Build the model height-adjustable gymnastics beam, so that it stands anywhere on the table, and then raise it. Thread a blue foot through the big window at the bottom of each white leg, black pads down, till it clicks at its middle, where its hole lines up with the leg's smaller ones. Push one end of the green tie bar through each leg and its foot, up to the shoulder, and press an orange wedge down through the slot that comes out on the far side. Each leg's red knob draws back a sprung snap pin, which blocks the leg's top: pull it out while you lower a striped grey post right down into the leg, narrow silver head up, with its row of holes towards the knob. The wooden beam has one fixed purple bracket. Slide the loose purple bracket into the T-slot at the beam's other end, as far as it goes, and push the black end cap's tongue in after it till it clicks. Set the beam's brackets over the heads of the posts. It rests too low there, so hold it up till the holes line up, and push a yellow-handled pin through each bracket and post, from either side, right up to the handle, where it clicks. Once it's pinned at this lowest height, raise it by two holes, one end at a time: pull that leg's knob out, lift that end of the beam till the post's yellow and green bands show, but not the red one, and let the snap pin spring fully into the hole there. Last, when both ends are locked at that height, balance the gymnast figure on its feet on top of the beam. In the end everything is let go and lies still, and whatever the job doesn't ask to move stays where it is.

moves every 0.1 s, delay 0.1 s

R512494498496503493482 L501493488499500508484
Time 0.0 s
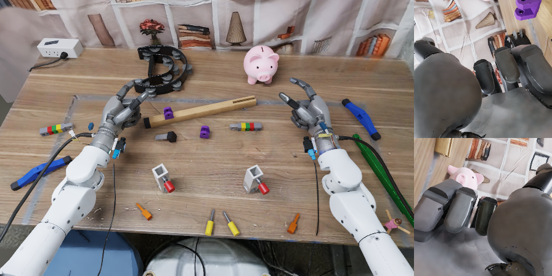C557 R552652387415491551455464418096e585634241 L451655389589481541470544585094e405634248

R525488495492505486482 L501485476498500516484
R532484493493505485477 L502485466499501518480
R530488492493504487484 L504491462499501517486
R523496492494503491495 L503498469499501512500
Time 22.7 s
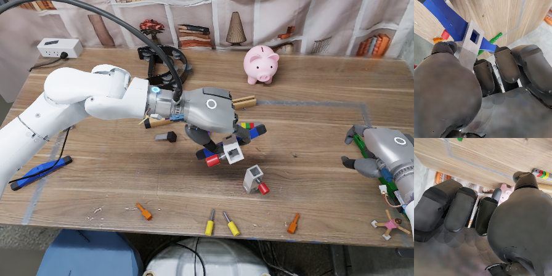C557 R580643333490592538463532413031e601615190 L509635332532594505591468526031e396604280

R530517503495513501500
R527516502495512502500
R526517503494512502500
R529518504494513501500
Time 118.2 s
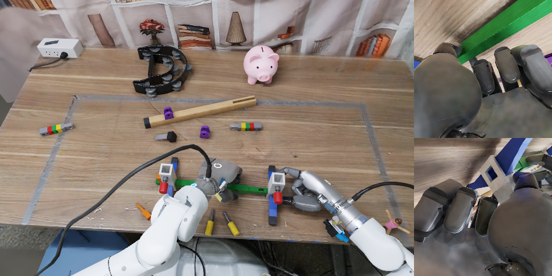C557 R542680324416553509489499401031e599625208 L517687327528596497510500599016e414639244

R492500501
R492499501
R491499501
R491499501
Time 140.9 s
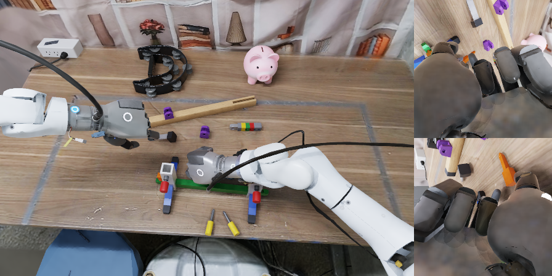C557 R493689348498571570600500502034e587623261 L454657348501595530590486540026e376596260

R502507505
R501504502499500500484
R501503501499500500484
R501502500500500500479
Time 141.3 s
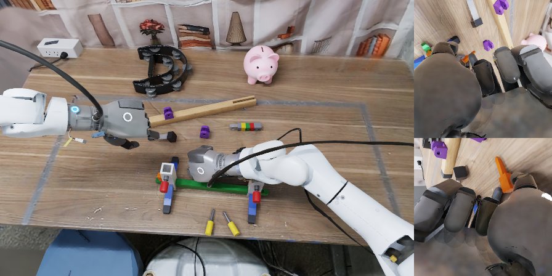C557 R494692350498572570600500502020e585623263 L454657348501595530590486540026e376596260

R500501500500500500484
R500500499500500500490
R500501499500500500490
R500501499500500500490
R500498499
R500496499
R500482500
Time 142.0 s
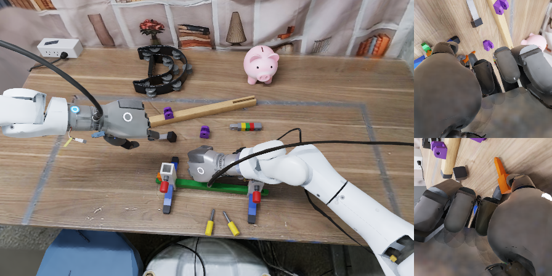C557 R493692350498572570600500503013e585623263 L454657348501595530590486540026e376596260

R501468501
R500468504
R501477505
R502490502
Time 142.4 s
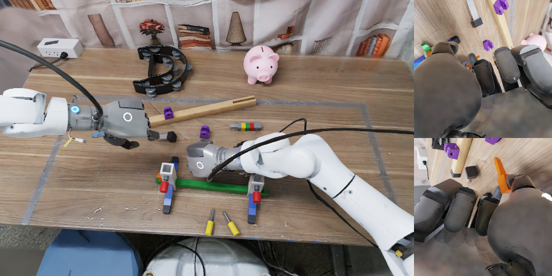C557 R493683350498572569600501503013e587621264 L454657348501595530590486540026e376596260

R501495502
R501498502
R501498502
R501498502
R501498502
hold
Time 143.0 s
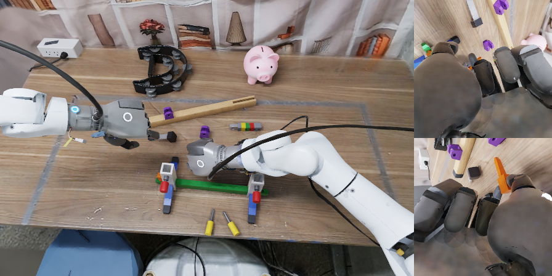C557 R494681350498572570600500502013e587620264 L454657348501595530590486540026e376596260

hold
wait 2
R509480490497504503490
R519461480494507507490
R526454480493509509490
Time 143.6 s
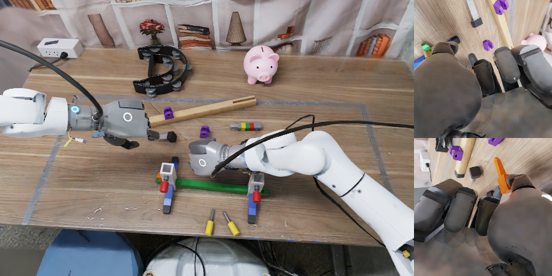C557 R496676347498575567600504499013e590619262 L454657348501595530590486540026e376596260

R527457480491511510490
R526465483491513511490
R526471485491513511490
R525478486490512511490
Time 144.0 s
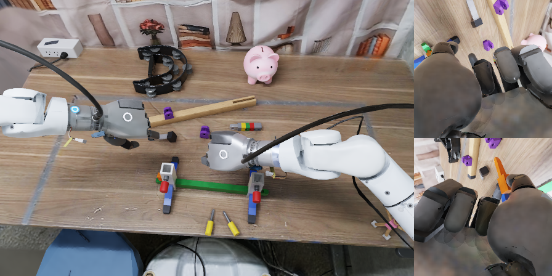C557 R505660338495582556597519482013e600616252 L454657348501595530590486540026e376596260

R524480488491512510490
R522484488490513510490
R521487488490513511490
R521490489490513511490
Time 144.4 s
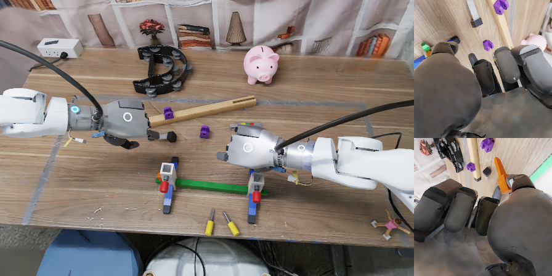C557 R514651332489588545587530462013e607613240 L454657348501595530590486540026e376596260

R521492490489513510490
R520494490489512510490
R519495491490512511490
R518497491490513511490
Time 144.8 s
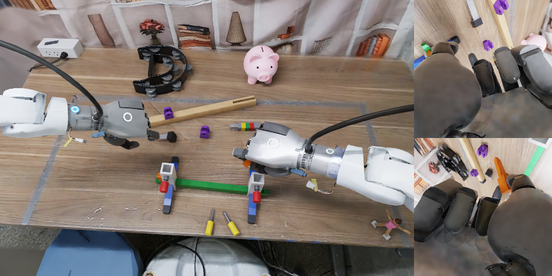C557 R521647327480592534574537443013e611611228 L454657348501595530590486540026e376596260

R518498492489513511490
R517500492489512511490
R517501493489512510490
R517504493489513511490
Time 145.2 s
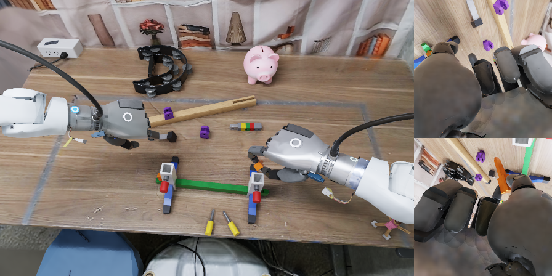C557 R527645324470592525556538426013e611611217 L454657348501595530590486540026e376596260

R516504494489513511490
R514507494488512511490
R513508495489512511490
R513511495489513511490
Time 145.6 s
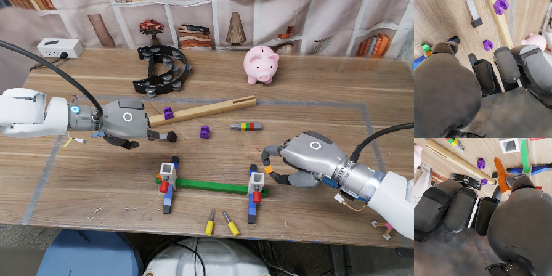C557 R532646322458589517535534413013e608614207 L454657348501595530590486540026e376596260

R512513496488513511490
R509515497488512511490
R508517498489512511490
R507523499489512511490
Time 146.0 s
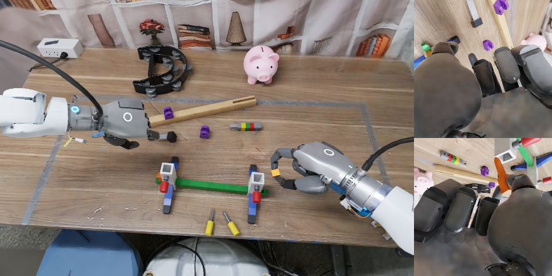C557 R536650321446583513514524404013e604617200 L454657348501595530590486540026e376596260

R505528500488512511490
R501530502489510510490
R498528503492507508490
R497523504494506506490
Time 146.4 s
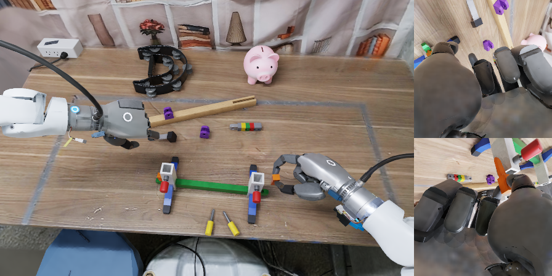C557 R538659322436576511497512401013e599621196 L454657348501595530590486540026e376596260

R498518504495505505490
R498513502497503503490
R498511502498502502490
R498510502498502502490
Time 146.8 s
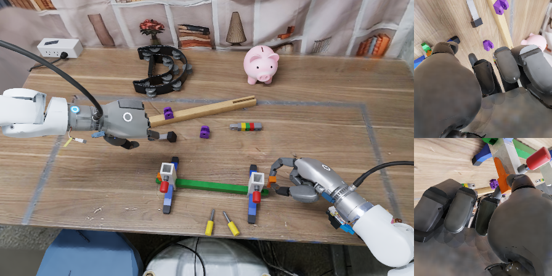C557 R537665323432573511490506401013e596624197 L454657348501595530590486540026e376596260

R498510502498502501490
R498510502498502501490
R498509502
R498509502499501501490
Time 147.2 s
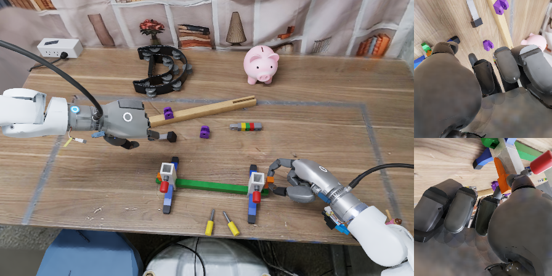C557 R537668324431572512488504401013e595625197 L454657348501595530590486540026e376596260

R499507501
R499504499
R500502499
hold
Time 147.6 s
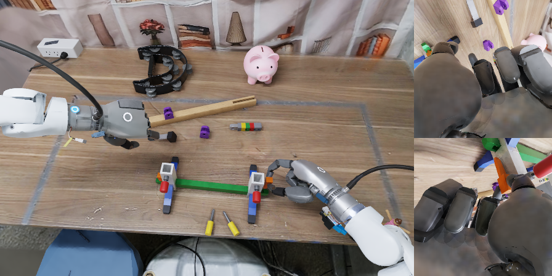C557 R536670325431571512487504401013e594626198 L454657348501595530590486540026e376596260

R499502499
R499502499
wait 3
R500503500499500501490
R499506500
R498507500499500501490
R497506500
R499503501
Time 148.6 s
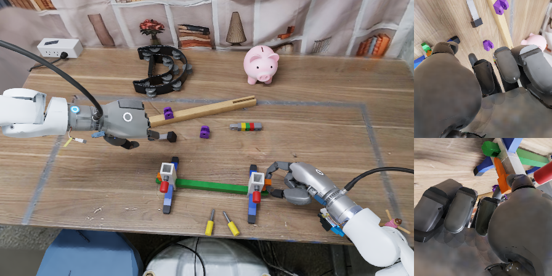C557 R536673325430570511487502401013e594627198 L454657348501595530590486540026e376596260

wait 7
R499499500
hold
R499498500
R499498501
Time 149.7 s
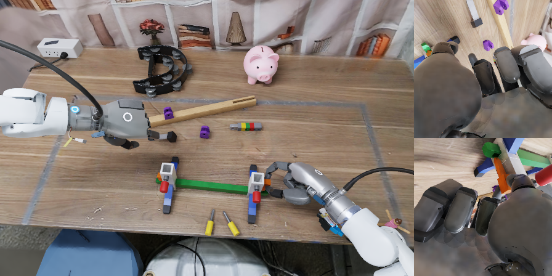C557 R536673325430570511487502401013e594627198 L454657348501595530590486540026e376596260

R499501500
R499505500
R500507500
R500508500
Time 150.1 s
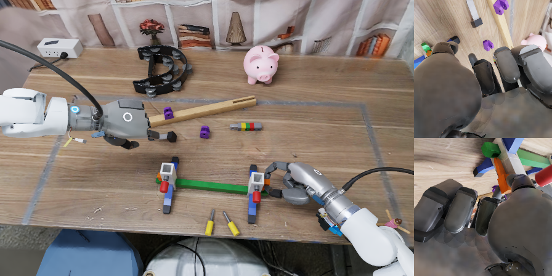C557 R535674325430570511487502401013e593627199 L454657348501595530590486540026e376596260

R499508500
R499507500
R499507500
R500508500
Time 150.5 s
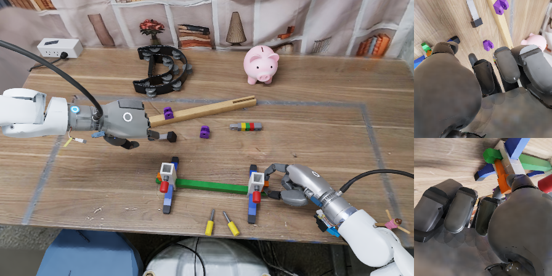C557 R535676325430570511487502401013e593628199 L454657348501595530590486540026e376596260

R500507500
R500507500
R500507500
R500507500
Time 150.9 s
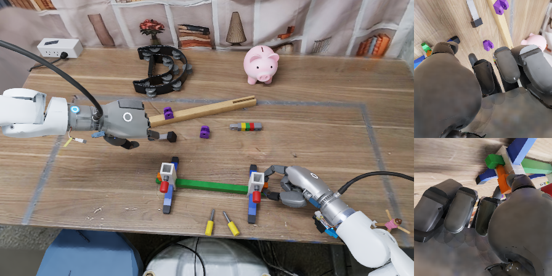C557 R535679325430570511487502401013e593628200 L454657348501595530590486540026e376596260

R500508500
R500508500
R500508499
R500509499
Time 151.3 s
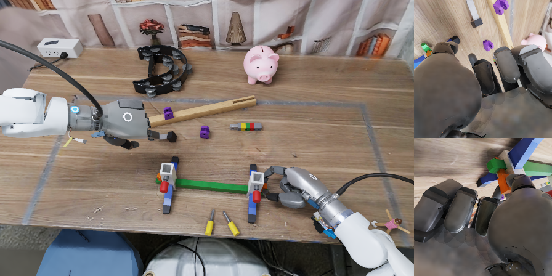C557 R535681325429570511487503401013e592629201 L454657348501595530590486540026e376596260

R500509498
R500509497
R501509497
R500500500500500500490
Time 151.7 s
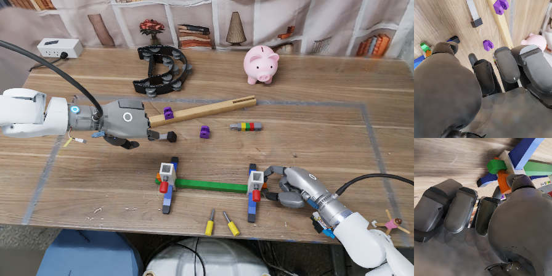C557 R535681326429569512487504401013e592629201 L454657348501595530590486540026e376596260

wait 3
R500501500500500500514
R500501500500500500514
R500501500500500500509
hold
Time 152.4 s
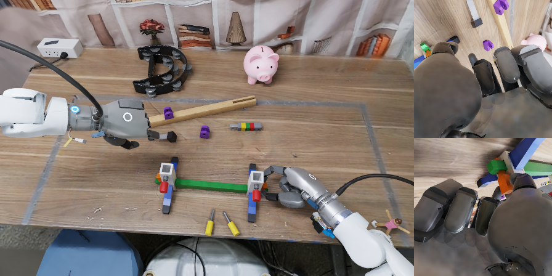C557 R535681326429569512487504401020e592629201 L454657348501595530590486540026e376596260

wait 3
R501498500
R502497499
R509485498
R516473497
R515477499
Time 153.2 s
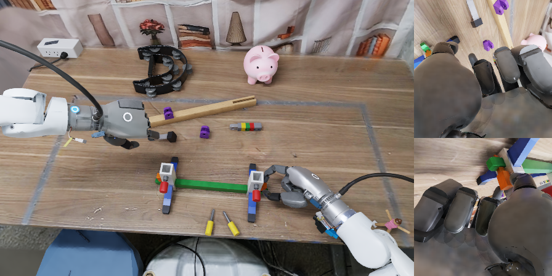C557 R537677325428569512487503401021e593628200 L454657348501595530590486540026e376596260

R509487499
R503496498
R501498499
hold
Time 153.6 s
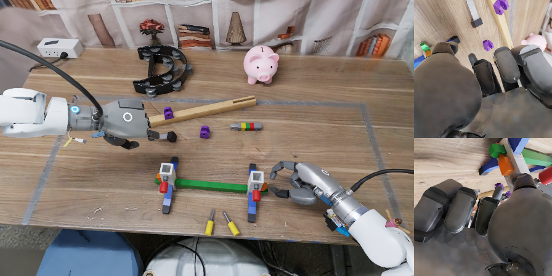C557 R540673325429569512487504401021e595626199 L454657348501595530590486540026e376595260

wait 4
L492495504501493503500
L485489508501485506500
L480489511502482508500
L479492512502483508500
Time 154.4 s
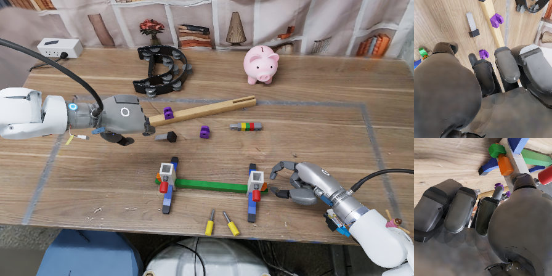C557 R540672325429569512487504401021e595626198 L449654351491595531584491553026e374594257

L476497513501483507506
L474499515501482507506e501509495
L472503516501483507505e504515497
L474504518502484506500
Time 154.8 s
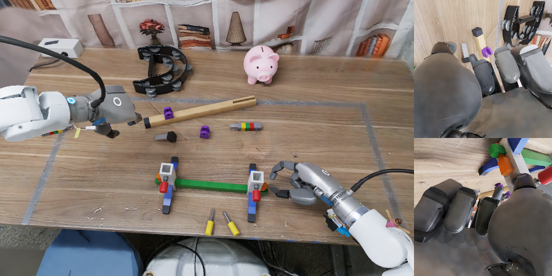C557 R540672325429569512487504401021e595626198 L438654358473592527568498573031e373594254

L482502512501489504500
L483505511501490503500
L476508515501487504500
L479509512500489504500
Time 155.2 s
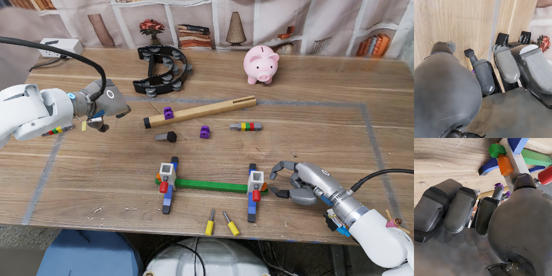C557 R540672325429569512487504401021e595626198 L429655364462589524553501585032e375598255

L480510512500489504500e508514506
L475511516501487505500e510516507
L478511513501488504500
L478513512500489504500
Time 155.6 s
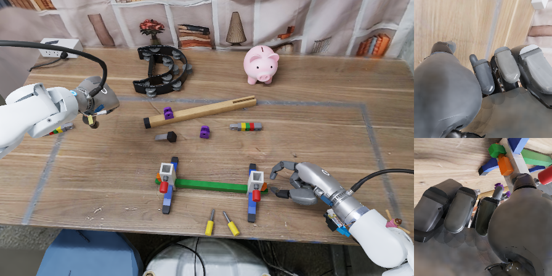C557 R540672325429569512487504401021e595626198 L419659370452586517538503593032e378603257

L475514515500487505500
L476513513501488504500
L478514512501489504500
L473517513500487505500
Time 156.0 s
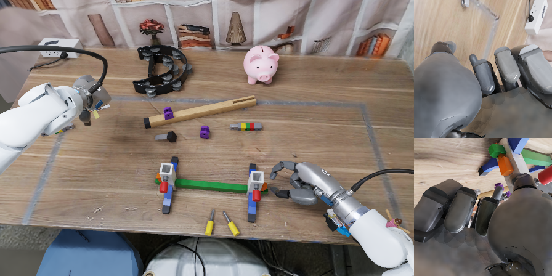C557 R540672325429569512487504401021e595626198 L410665376444582509521503598032e382607260

L477516511500488504500
L477516510501488504500
L474518511501486505500
L478516508500488504500
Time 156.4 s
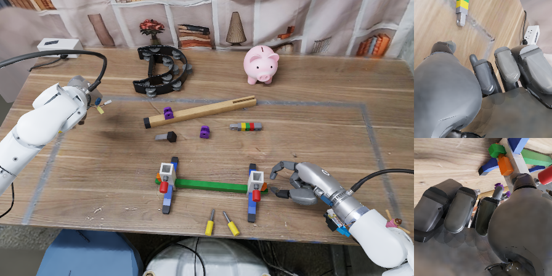C557 R540672325429569512487504401021e595626198 L399671381438578500503503600032e388611265

L481515507500489504500
L480513507500490504500
L483513505500491503500
L485509504501492503500
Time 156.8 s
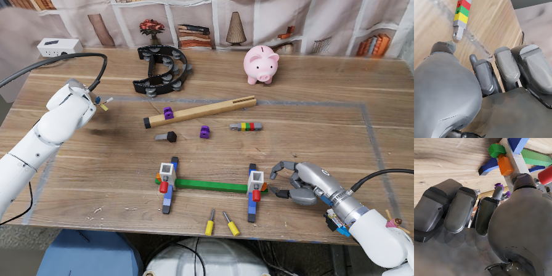C557 R540672325429569512487504401021e595626198 L391677384434575490487502599032e394614270

L492505502500495502500
L494505501500496502500
L493504502500496502500
L493506501500496501500
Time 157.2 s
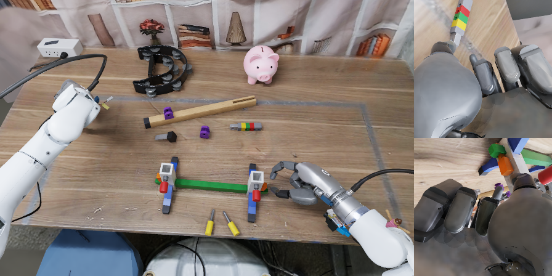C557 R540672325429569512487504401021e595626198 L387680385433573486480501598032e398615272

L493504502501496501500
L494504502501497502500
L495504502500497502500
L495504502500497501500
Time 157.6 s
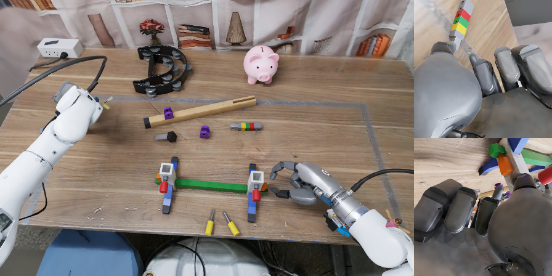C557 R540672325429569512487504401021e595626198 L385682385432571482475500597032e401616274

L496501501
L498499501
hold
hold
